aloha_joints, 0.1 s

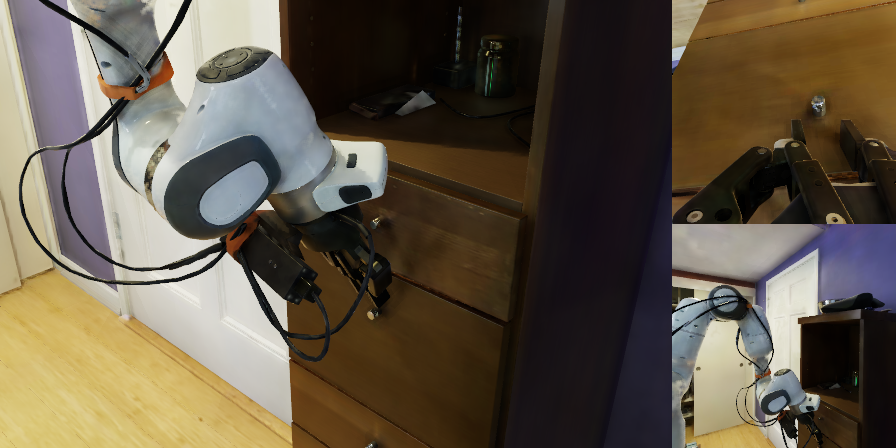R joints -9 18 3 -148 4 196 -1, 550 -68 66, 49 -6 -87, 13 99 1, 30. Camera 28 -562 512, 61 65 -45, 73 -69 0
[-0.154, 0.316, 0.047, -2.589, 0.064, 3.415, -0.021, 0.35]

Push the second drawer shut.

[-0.159, 0.268, 0.045, -2.634, 0.066, 3.410, -0.031, 0.50]
